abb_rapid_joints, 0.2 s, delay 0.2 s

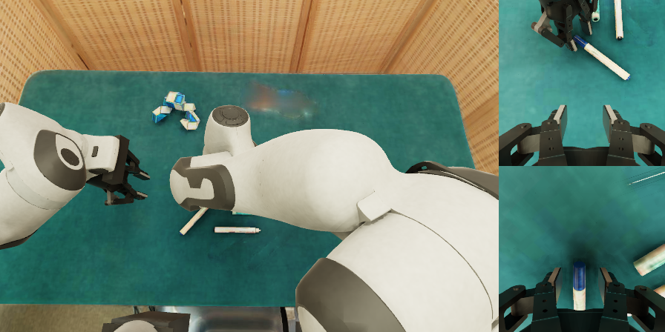R joints 26 25 11 -128 18 147 14, 389 98 26, -21 16 -96, -61 -79 0, 38. L joints 5 -13 7 -157 -32 135 79, 370 260 146, 2 -40 -91, -100 -5 0, 38. Camera 154 -2 858, 37 1 -93, 6 -100 1
T_ROB_R: MoveAbsJ [26.4,25.0,11.4,-128.0,18.0,146.8,13.7], vmax, fine, tool0;
T_ROB_R: g_MoveTo 38.5;
T_ROB_L: MoveAbsJ [5.3,-13.2,6.7,-157.0,-32.3,135.1,78.8], vmax, fine, tool0;
T_ROB_L: g_MoveTo 37.9;

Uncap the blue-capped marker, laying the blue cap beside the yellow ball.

T_ROB_R: MoveAbsJ [26.4,25.5,11.5,-128.0,18.3,147.7,13.1], vmax, fine, tool0;
T_ROB_R: g_MoveTo 0.0;
T_ROB_L: g_MoveTo 37.8;
